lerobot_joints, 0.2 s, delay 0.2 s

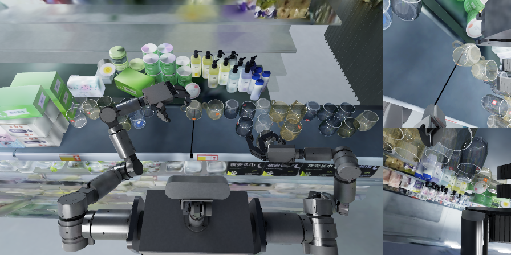R joints -70 56 -79 138 106 -85 68, 391 -318 153, 97 -1 -24, -7 -97 -23, 98, tips -60 -40 149, -91 -152 147, -66 -172 144, -6 -90 63. L joints -136 -105 -112 96 -56 -91 -128, 498 105 211, -10 -21 -97, 82 -58 4, 99, tips -59 60 142, -81 168 130, -61 199 127, -11 105 33. Camera -160 7 1013, 57 2 -82, 2 -100 -1
{"right_j1.pos": -69.7, "right_j2.pos": 55.8, "right_j3.pos": -79.3, "right_j4.pos": 137.6, "right_j5.pos": 105.8, "right_j6.pos": -84.8, "right_j7.pos": 67.5, "right_grip.pos": 79, "right_thumb_x.pos": -59.6, "right_thumb_y.pos": -40.3, "right_thumb_z.pos": 149.4, "right_index_x.pos": -90.9, "right_index_y.pos": -152.3, "right_index_z.pos": 147.1, "right_middle_x.pos": -66.4, "right_middle_y.pos": -171.5, "right_middle_z.pos": 144.3, "right_ring_x.pos": -5.7, "right_ring_y.pos": -90.0, "right_ring_z.pos": 63.4, "left_j1.pos": -136.3, "left_j2.pos": -105.2, "left_j3.pos": -112.2, "left_j4.pos": 96.3, "left_j5.pos": -56.1, "left_j6.pos": -91.2, "left_j7.pos": -128.1, "left_grip.pos": 77, "left_thumb_x.pos": -59.1, "left_thumb_y.pos": 59.9, "left_thumb_z.pos": 142.3, "left_index_x.pos": -80.8, "left_index_y.pos": 168.5, "left_index_z.pos": 130.3, "left_middle_x.pos": -61.3, "left_middle_y.pos": 198.7, "left_middle_z.pos": 127.3, "left_ring_x.pos": -11.0, "left_ring_y.pos": 105.0, "left_ring_z.pos": 32.9}

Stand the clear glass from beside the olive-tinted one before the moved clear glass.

{"right_j1.pos": -66.1, "right_j2.pos": 54.6, "right_j3.pos": -83.4, "right_j4.pos": 137.7, "right_j5.pos": 104.3, "right_j6.pos": -82.1, "right_j7.pos": 70.1, "right_grip.pos": 81, "right_thumb_x.pos": -59.2, "right_thumb_y.pos": -40.4, "right_thumb_z.pos": 149.3, "right_index_x.pos": -90.6, "right_index_y.pos": -151.9, "right_index_z.pos": 147.1, "right_middle_x.pos": -65.9, "right_middle_y.pos": -170.8, "right_middle_z.pos": 144.3, "right_ring_x.pos": -5.7, "right_ring_y.pos": -90.2, "right_ring_z.pos": 63.9, "left_j1.pos": -136.3, "left_j2.pos": -105.2, "left_j3.pos": -112.2, "left_j4.pos": 96.3, "left_j5.pos": -56.1, "left_j6.pos": -91.2, "left_j7.pos": -128.1, "left_grip.pos": 79, "left_thumb_x.pos": -59.0, "left_thumb_y.pos": 60.2, "left_thumb_z.pos": 142.1, "left_index_x.pos": -80.5, "left_index_y.pos": 167.9, "left_index_z.pos": 130.3, "left_middle_x.pos": -60.9, "left_middle_y.pos": 198.1, "left_middle_z.pos": 127.5, "left_ring_x.pos": -11.2, "left_ring_y.pos": 105.0, "left_ring_z.pos": 32.1}
